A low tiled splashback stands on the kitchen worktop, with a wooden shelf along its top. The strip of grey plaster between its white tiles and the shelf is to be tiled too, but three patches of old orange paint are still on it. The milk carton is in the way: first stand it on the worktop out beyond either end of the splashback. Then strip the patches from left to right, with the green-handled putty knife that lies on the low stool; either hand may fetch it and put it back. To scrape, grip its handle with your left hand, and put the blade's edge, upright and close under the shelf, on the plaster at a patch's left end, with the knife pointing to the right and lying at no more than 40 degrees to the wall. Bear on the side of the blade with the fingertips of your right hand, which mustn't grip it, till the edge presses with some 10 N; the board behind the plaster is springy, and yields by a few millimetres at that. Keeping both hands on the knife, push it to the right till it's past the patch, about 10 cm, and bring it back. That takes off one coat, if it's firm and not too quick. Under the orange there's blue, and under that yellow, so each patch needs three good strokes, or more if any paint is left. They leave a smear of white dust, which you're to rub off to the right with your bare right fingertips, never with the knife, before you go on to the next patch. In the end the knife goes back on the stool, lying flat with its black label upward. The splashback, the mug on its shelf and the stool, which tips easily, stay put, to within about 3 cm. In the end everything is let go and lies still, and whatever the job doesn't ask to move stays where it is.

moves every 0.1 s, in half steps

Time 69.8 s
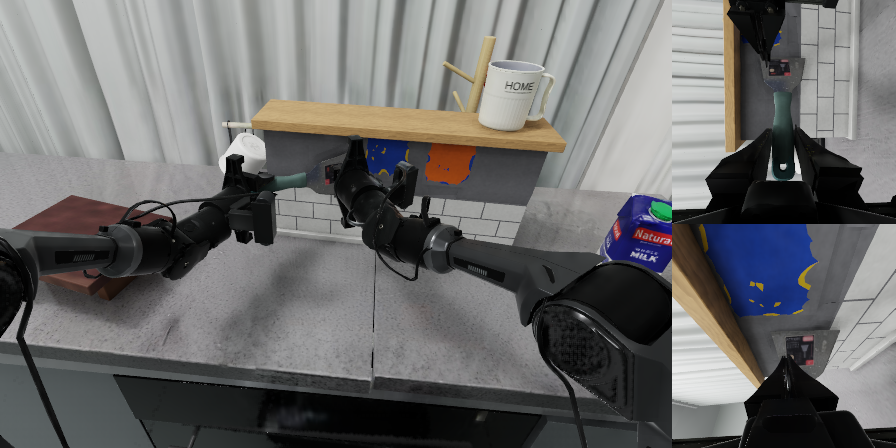C535 R499574404467502594498600497000 L469580396545508589499600491027

R512508545 L516454501510506499490
R509496533 L518454496510508499490
R512488523 L524452494510512497490
R522492520502502498500 L531452489510518497490
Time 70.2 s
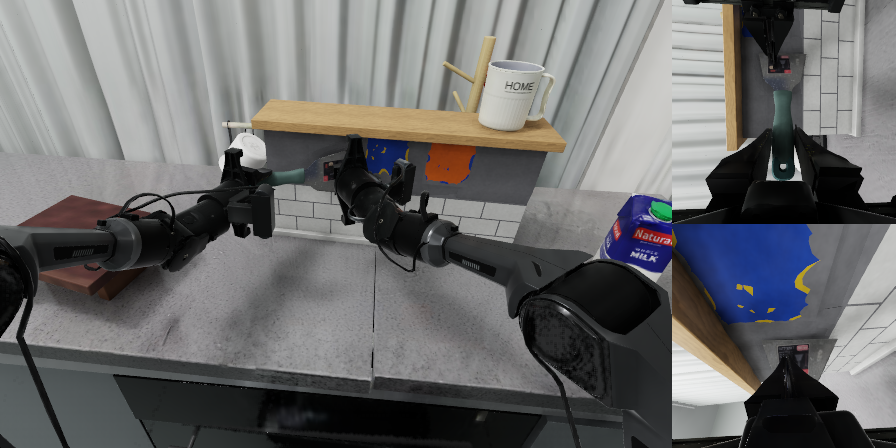C535 R498575407465503594499600496000 L468579398544510589498600490027

R539494515502508498500 L553450487512524497490
R557492513502510500500 L573448487512528495490
R573494511502514500500 L589450486514532495490
R583494511502516500500 L601450481516536497490
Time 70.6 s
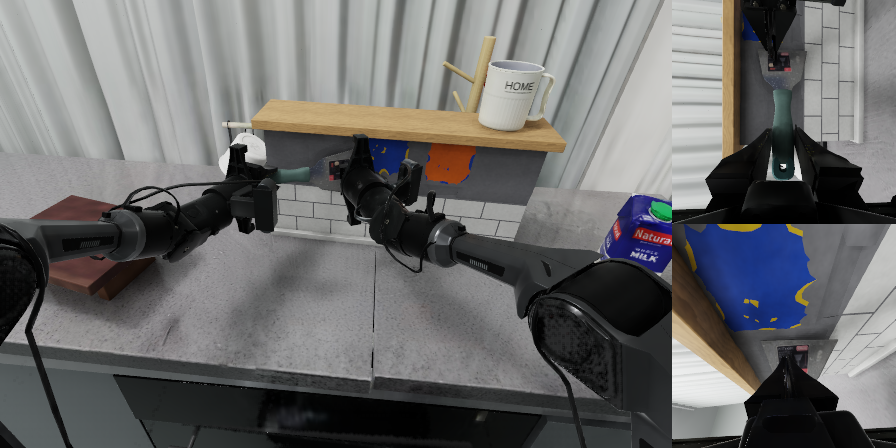C535 R502574406467504594499600496000 L471579400548511587498599488027

R587494510502516500500 L604450477516536497490
R587494510502516500500 L606450472516534497490
R587494510502516500500 L604450471516532497490
R587494510502516500500 L604450469516530497490
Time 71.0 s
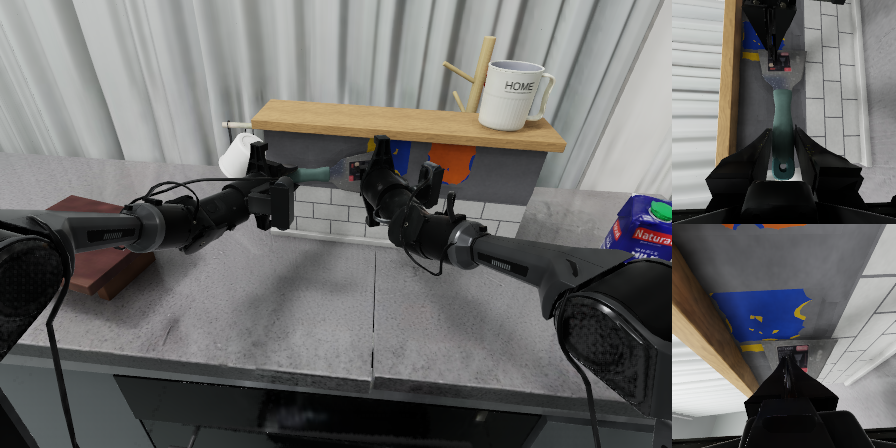C535 R512574405473504596499600495000 L480579402555511583498599488027

R587494510504516500500 L604450469516528497490
R585494510504516500500 L604450469516528497490
R583494511504516500500 L599452467516528497490
R579494509502516500500 L595452467516526497490
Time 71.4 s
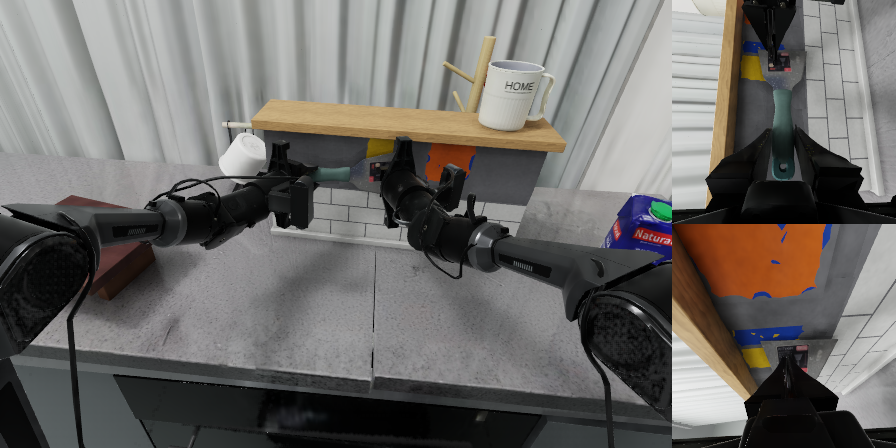C535 R521574405478504597499600496000 L489579403560510579498599489027

R569492508502514500500 L585456464516524497490
R559492507502512500500 L573460461516522499490
R538500499504508500500 L546470458514514499490
R523508488504506500500 L528482455514510499490
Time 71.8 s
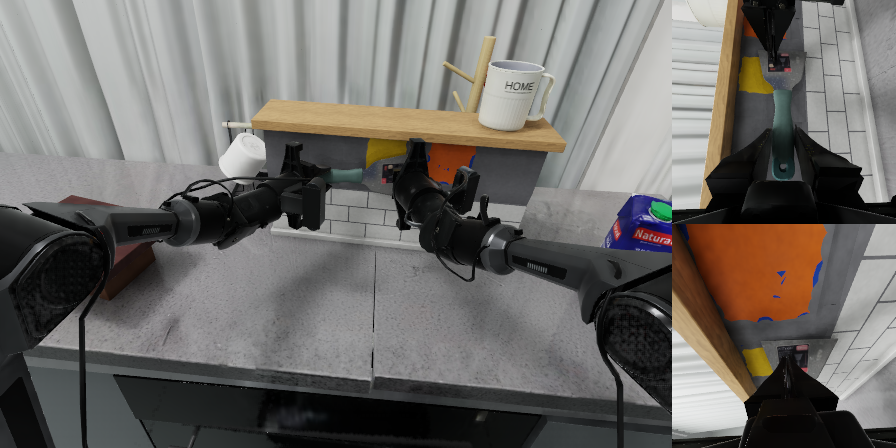C535 R526575404481505598499600495000 L494580402563510577498599489027

R491508493504500500500 L496478456516502499490
R460500500504494500500 L462470461516494499490
R434490506506490499500 L439452467518490498490
R421492511504488500500 L429438472518488496490
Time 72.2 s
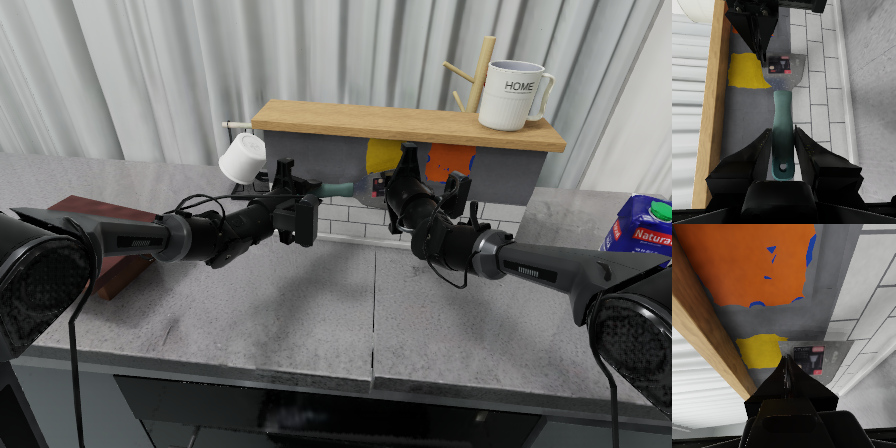C535 R520576403478503598498600496000 L488584398559512580497599488027

R417496513502486498500 L428438476518488496490
R419500513502486498500 L430442476518490496490
R447502511500490498500 L454446480518496496490
R453502510500492498500 L462446481516496499490
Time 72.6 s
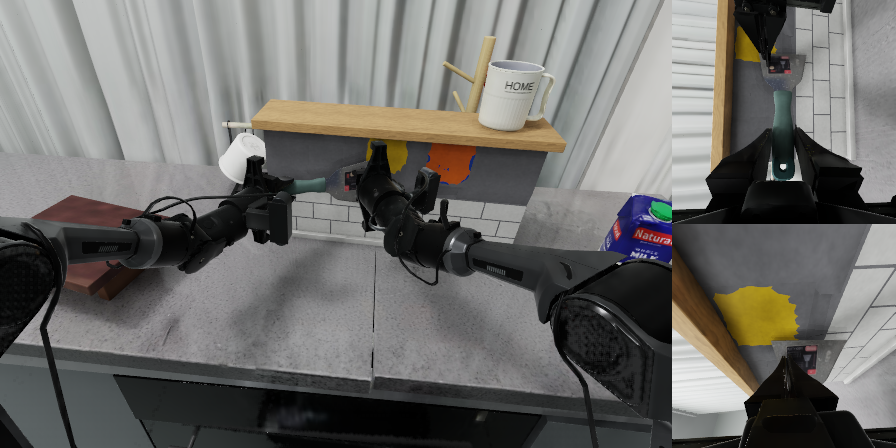C535 R508576404472502596498600497000 L476582398552510585499599489027

R455498510500492498500 L468448481516498499490
R453494508500492498500 L468450479516498499490
R464496505500494498500 L478454480514500501490
R475494508 L488450483514502501490
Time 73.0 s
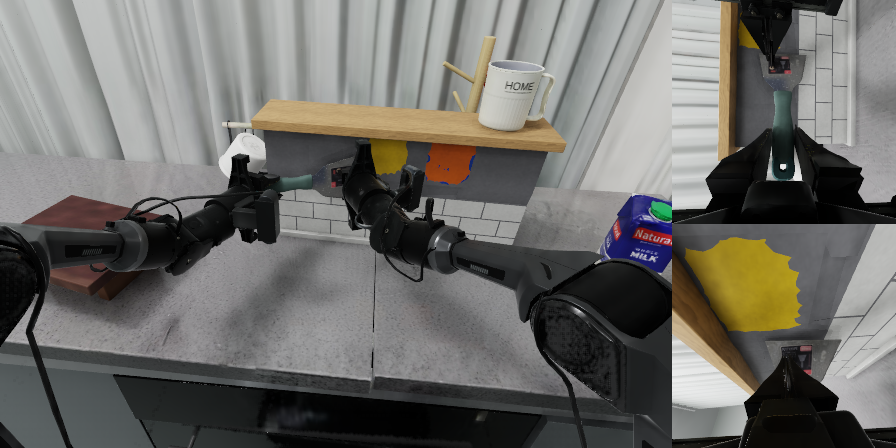C535 R502576405468502595498600497000 L471581397548510587499599489027

R481490512 L495450486514502501490
R481488514500498498500 L497452486514504501490
R487492511 L503454486514504501490
R497492510 L513452485514504501490
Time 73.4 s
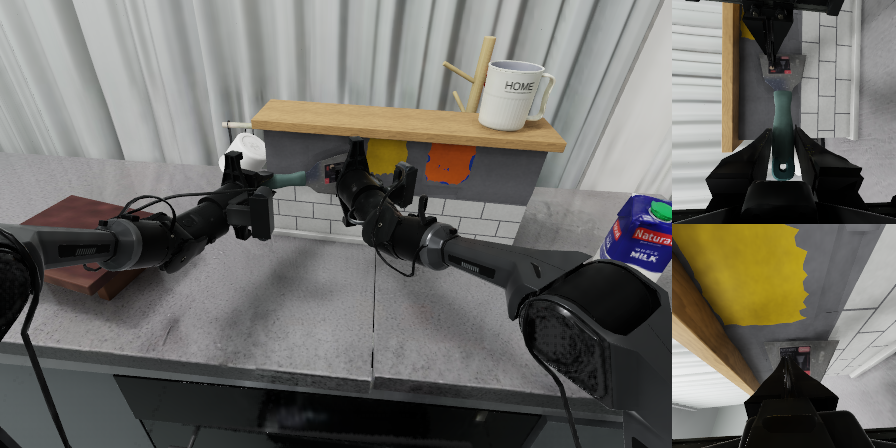C535 R499575407468502595499600497000 L468580398546509588499599490027

R507492513 L521450484512506501490
R511490515 L527450486512504501490
R516490519 L531448487512504499490
R518490518 L533450485514506499490
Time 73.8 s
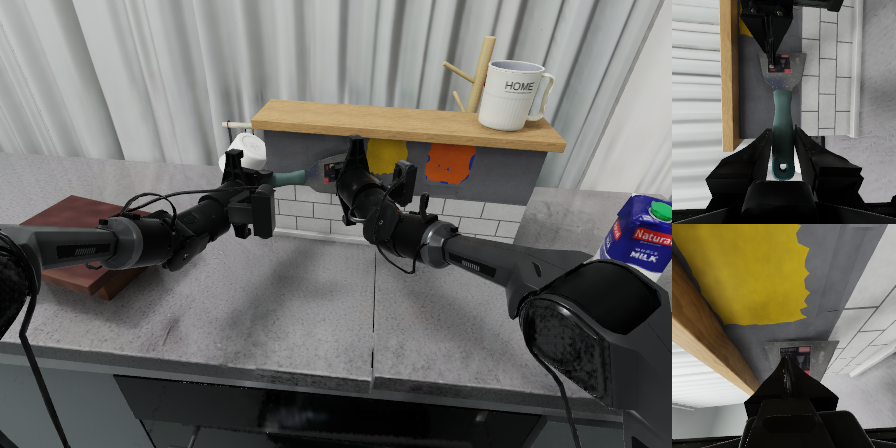C535 R499575407467503594499600496000 L468580398544511589498599489027

R516490517 L533450483514508499490
R516490517 L532450481514510499490
R516492517 L532450481514510499490
R515490515 L532450481516512499490
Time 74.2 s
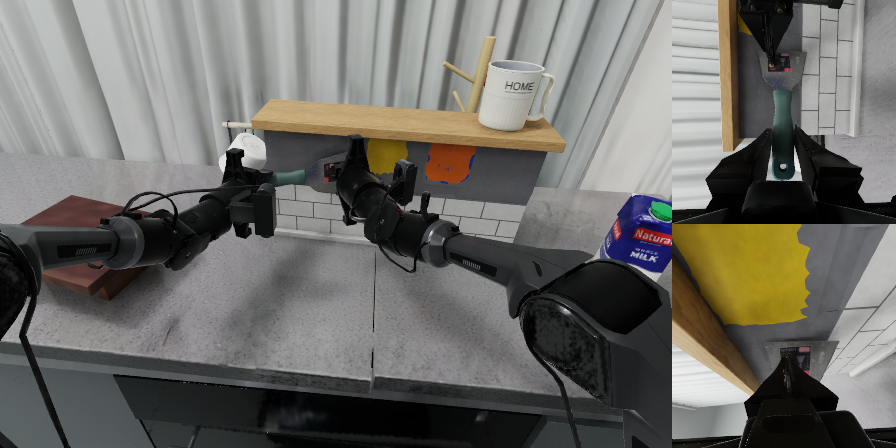C535 R499575407466503594499600496000 L468580398543511590498599489027

R515490515 L532450481516512497490
R515490515 L530452481514512497490
R515492515 L529454483514510497490
R516492517 L529458483514510497490
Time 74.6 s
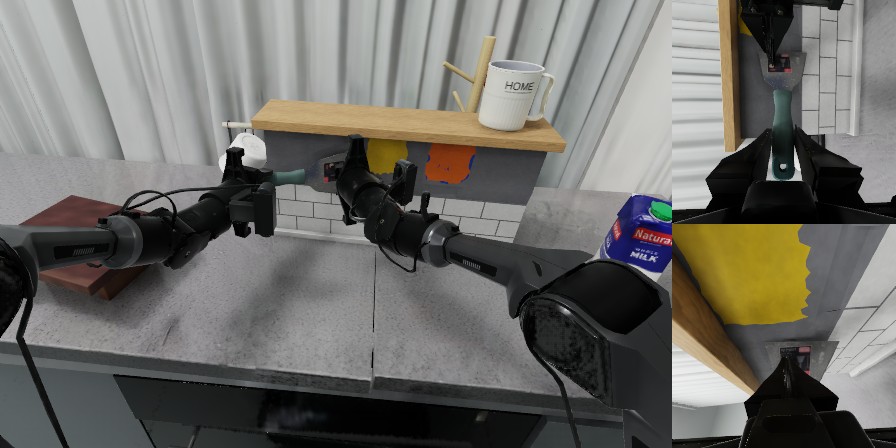C535 R499575407466503594499600496000 L468579398543511590497599489027

R517492515 L527462488514510495490
R517492515 L527462488514510495490
R517492515 L527464488514510495490
R517492515 L527464488512510495490
R518492516 L527464488512510495490
R517492515 L527464488512510495490
R517492515 L527464488511510493490
R517492515 L527464488511510493490
R515492515 L527464488511510493490
R517492515 L527464488511510493490
R517492515 L527464488511510493490
R500500500500500500500 L500500500500500500490
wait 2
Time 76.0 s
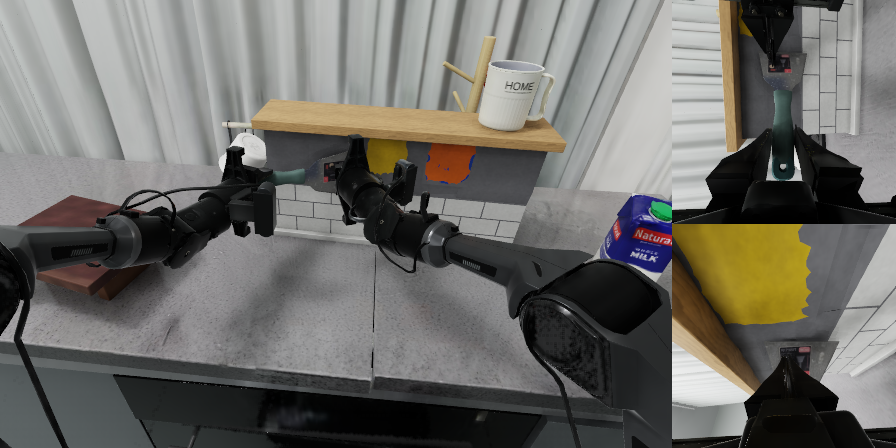C535 R499575407466503594498600496000 L468579397542512590496599489027

hold
R504500480 L477502486
R506500457 L451508470
R507500447 L432510464
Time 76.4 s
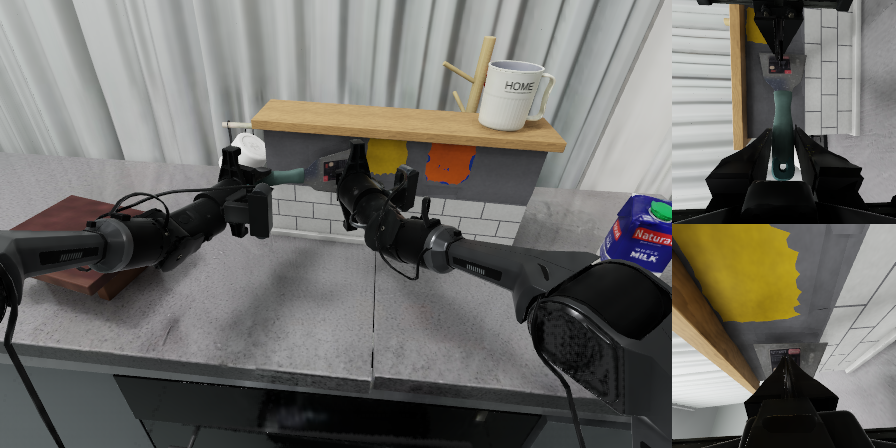C535 R500577403467505594499600495000 L467576394546509588497600492027

R504490457 L431520474
R503480462 L430532484494492503490
R505478465 L427540491490490503490
R505480465 L425542493488488503490
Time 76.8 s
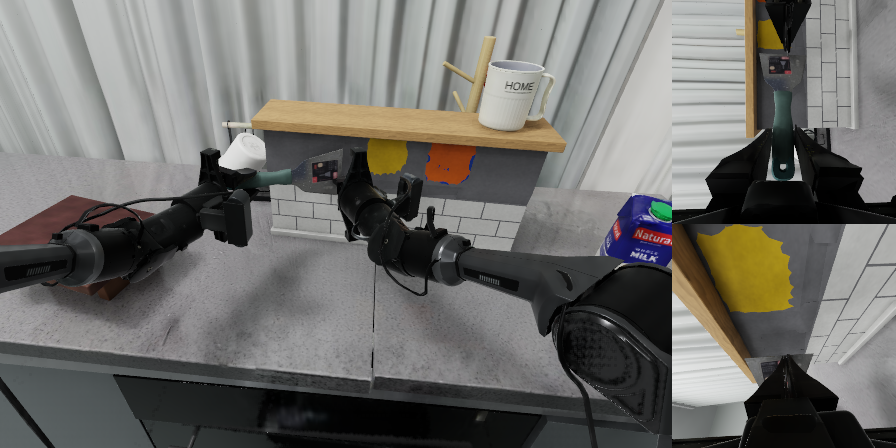C535 R500577397466505594499600495000 L462575389549505587498600495027

R503484472 L427542496488488501490
R504486478 L434542500488486501490
R502488482 L438542502488486501490
R503488484 L440542503488486501490
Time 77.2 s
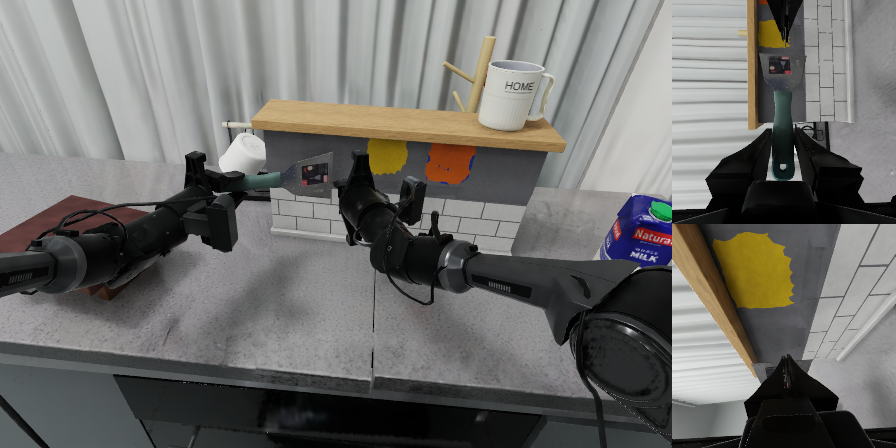C535 R500576393466504594499600495000 L458575386550505587497600496027

R503488484 L440542505488486501490
R503490484 L440544505488484501490
R503490486 L440544507486484501490
R503492490 L445544509486484499490
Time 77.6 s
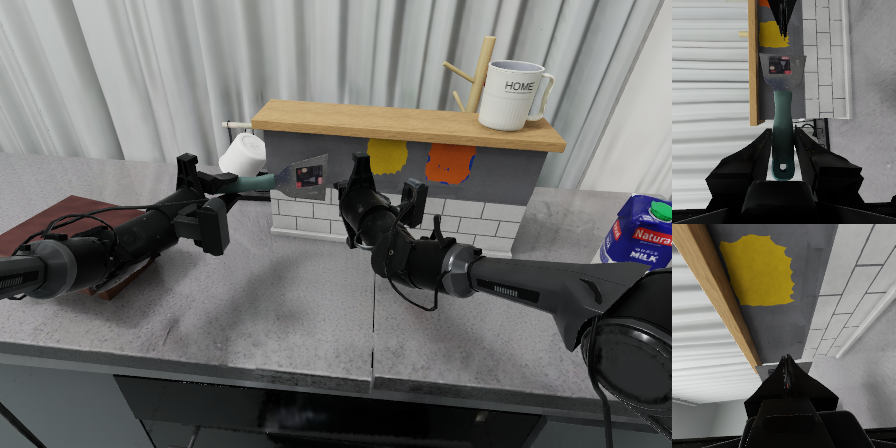C535 R500575391466504594499600496000 L456575385550505586497600497027

R501492494 L449544513486484499490
R502492498 L453544514486484499490
R502494498 L453542516486482499490
R502494500 L453542516486482499490
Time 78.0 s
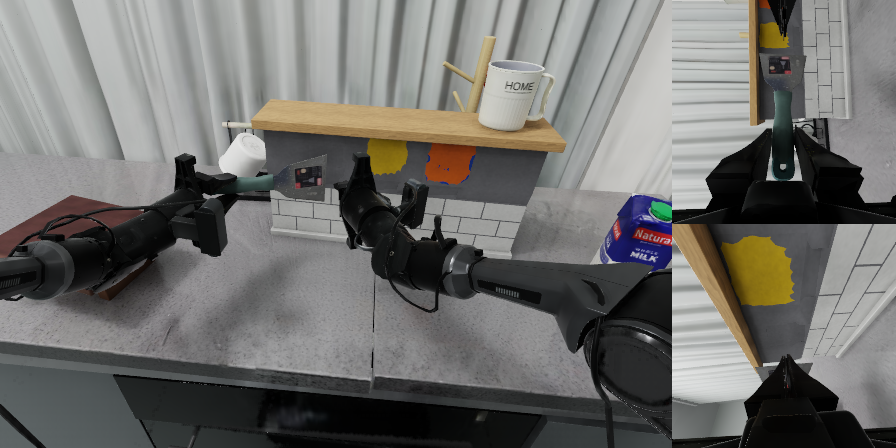C535 R501575391466504594499600496000 L455575384550505586497600496027

R502492500 L453544516486482499490
R502494500 L459538516488484499490
R502494500 L471530513490488501490
L485520509494494501490
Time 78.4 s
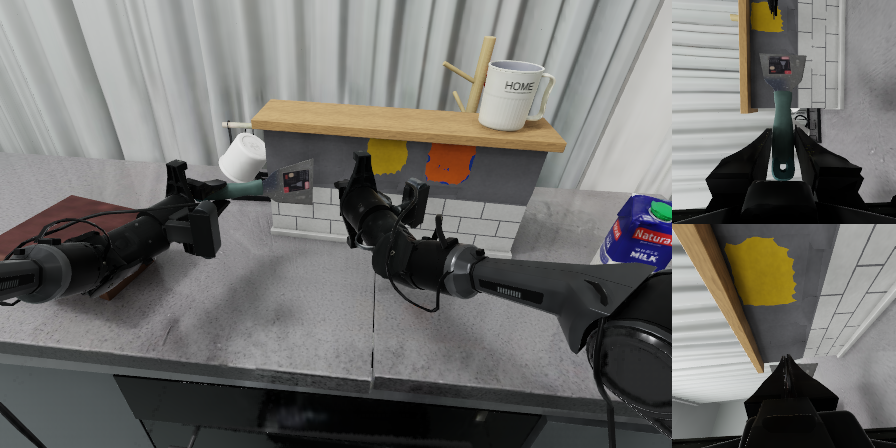C535 R501574390466503594499600496000 L450579386544509589498600491027

L494512505
L500506502
hold
hold
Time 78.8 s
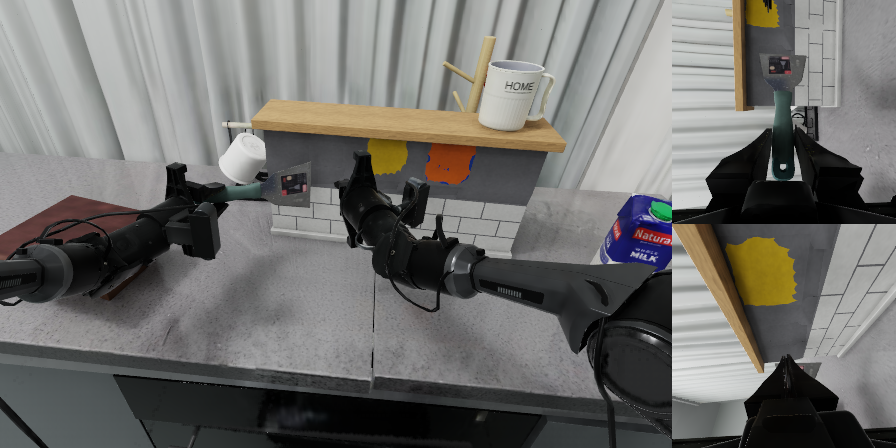C535 R501574390466503594499600496000 L449580386544510589498599490027

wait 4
R500500500500500500506 L529492509504498498505
L556488521507496493500
L552488521508496495500
L552486525508494495500
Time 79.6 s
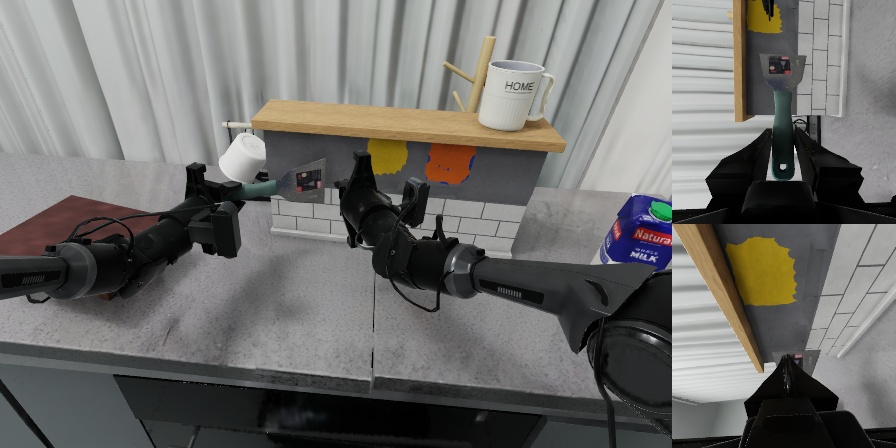C535 R501574390466503594499600496000 L457580389542507590500600492027

L557482529508496497500
R488494527 L567480532506498497500
R477486554502502500500 L567480532
R478492550 L546480522
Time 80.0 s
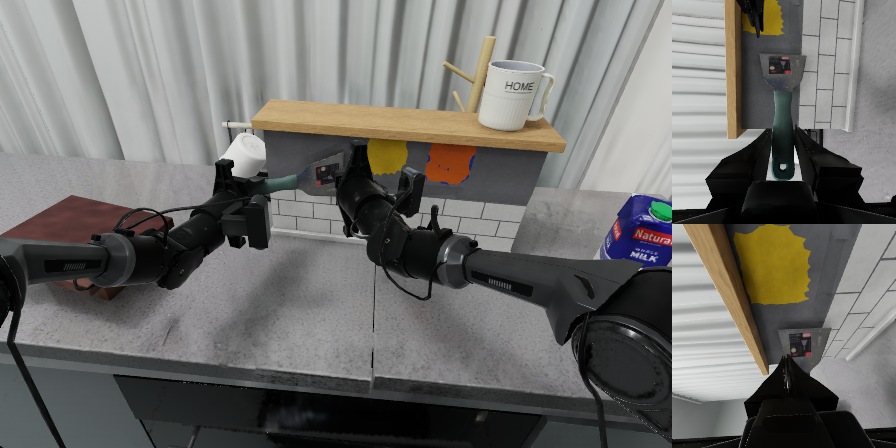C535 R499571395467500594498600499000 L466581394540507591501600492027

R489510553 L533468513506502501500
R497520554 L525458508508504501500
R500518548 L522454504508504501500
R502520542 L518456500508504501500
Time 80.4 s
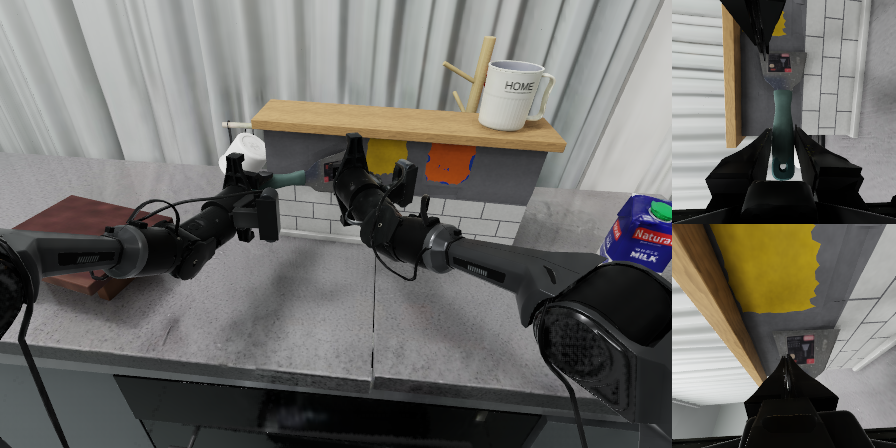C535 R499572403468501595498600498000 L468579397539508592501600491027

R501522534 L514460499508504501500
R499520528 L512462497508504501500
R502514520 L515460491510514499500
R505504512 L518460482510522499500
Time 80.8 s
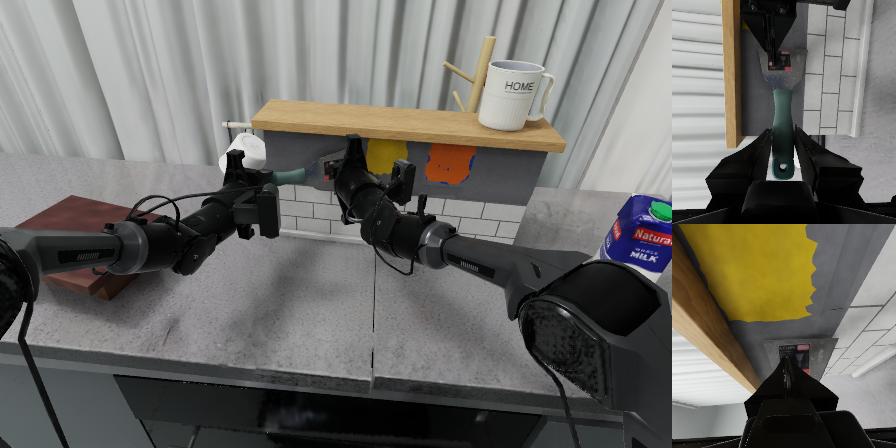C535 R499574406467502594499600498000 L468579397540509591501599490027

R507504509 L520460482510522499500
R511504509 L524460476512526499500
R517504509 L530460471514532499500
R517504507 L531460467514536499500
